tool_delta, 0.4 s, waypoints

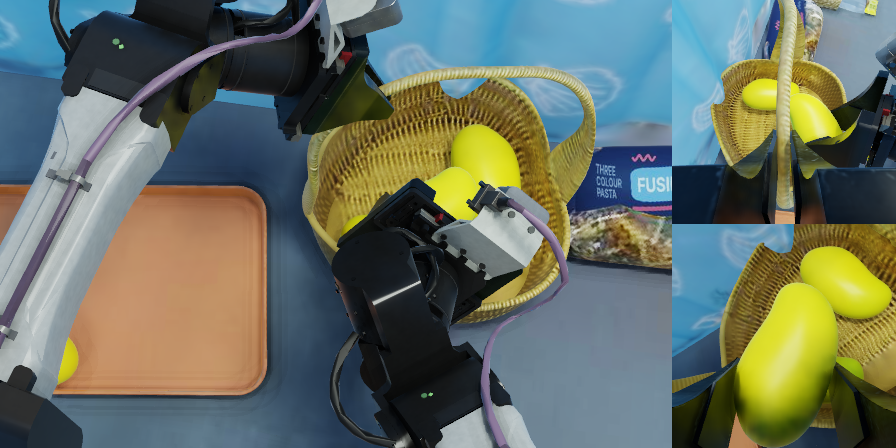R 71 922 325, 24 45 86, 77 45 -45, 67. L 34 793 386, 90 43 9, 16 -13 -98, 9. Camera 1047, 0 94 33, 100 0 0

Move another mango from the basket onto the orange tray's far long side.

R487461449501509503462 L500498498503500501491
